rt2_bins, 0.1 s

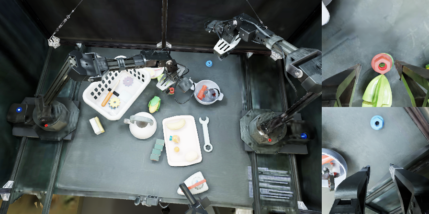R 316 -278 130, 1 0 -100, 73 -68 1, 31. L 186 -55 22, -15 -18 -97, -77 64 0, 54. Camera -249 -24 942, 34 2 -94, 6 -100 0

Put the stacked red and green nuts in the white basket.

0 128 128 128 128 128 128 120 128 128 128 128 128 128 30
